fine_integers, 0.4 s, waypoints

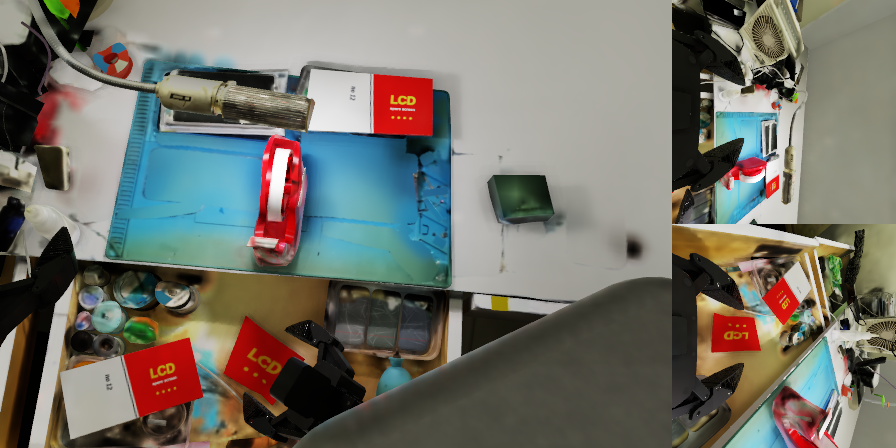R 216 142 -36, 49 55 -68, 74 -67 0, 92. L 375 336 232, 77 -23 -60, -28 -96 1, 92. Camera 157 53 880, 24 -4 -97, -17 -99 0
21629,14186,-3576,-23864,-10646,-10429,9240,37529,33606,23195,26668,-3703,13398,9240

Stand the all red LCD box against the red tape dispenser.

22113,15666,-8957,-23848,-10722,-10401,9240,37529,33606,23195,26668,-3703,13398,9240
